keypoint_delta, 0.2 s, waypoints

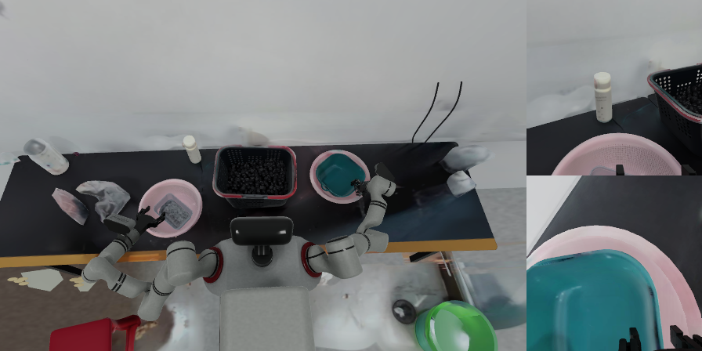R 457 1344 619, -2 91 41, 63 33 -70, 38. L -429 1154 422, 28 54 79, 94 3 -35, 63. Camera 1435, 0 89 45, 100 0 0

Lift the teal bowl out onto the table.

R500500500523513473475487526
